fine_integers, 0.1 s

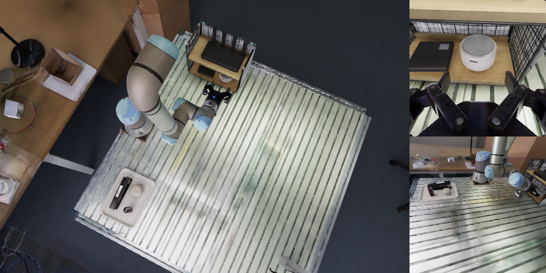R 310 371 67, -6 90 -44, 100 7 0, 88. Camera 504 -239 1419, -11 23 -97, 90 44 0
30983,37110,6747,-14734,-15812,-9217,8760

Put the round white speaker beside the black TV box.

31169,34625,8376,-14907,-16024,-9087,8758
